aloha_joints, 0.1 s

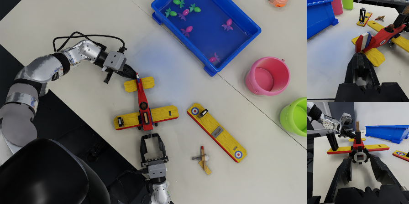R joints 2 -27 31 28 26 -53 34, 187 -65 44, 62 79 -2, 79 -62 -1, 43. L joints -48 43 -72 54 -58 -35 -55, 301 100 36, 26 -87 -41, -96 -30 2, 0. Camera 192 -68 905, 10 8 -99, 65 -76 0
[-0.836, 0.756, -1.249, 0.937, -1.013, -0.603, -0.952, 0.00, 0.037, -0.480, 0.547, 0.495, 0.448, -0.928, 0.593, 0.52]

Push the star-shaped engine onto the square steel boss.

[-0.836, 0.756, -1.249, 0.937, -1.013, -0.603, -0.952, 0.00, 0.027, -0.476, 0.549, 0.487, 0.434, -0.910, 0.578, 0.00]
